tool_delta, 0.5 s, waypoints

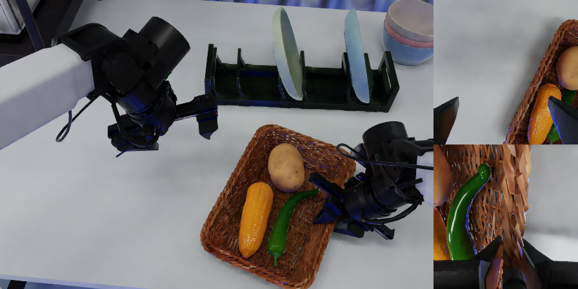R 175 676 337, -46 88 10, 79 46 -41, 12. L -62 553 422, 29 93 21, 95 -30 2, 86. Camera 711, -1 80 60, 100 1 0

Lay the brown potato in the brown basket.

R500500500499500500515 L500500500500500500501
